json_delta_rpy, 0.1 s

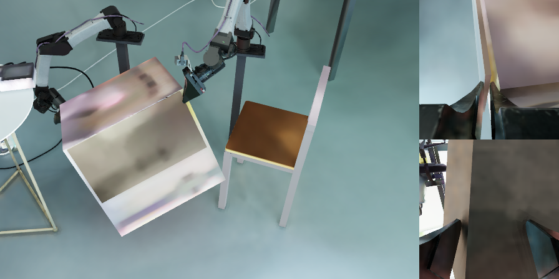R 298 -448 330, 51 76 -41, -81 58 5, 86. L 478 95 691, 43 -74 -52, -90 -30 -31, 8. Camera 1708 303 1802, -68 -6 -73, -12 99 4

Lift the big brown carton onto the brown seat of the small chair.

{"right": {"position": {"x": -0.7, "y": 0.3, "z": -0.5}, "rotation": {"roll": 0.1, "pitch": 0.3, "yaw": 0.0}, "grip": 0.92}, "left": {"position": {"x": 1.9, "y": -2.3, "z": 1.9}, "rotation": {"roll": 0.4, "pitch": 0.3, "yaw": 0.0}, "grip": 0.00}}
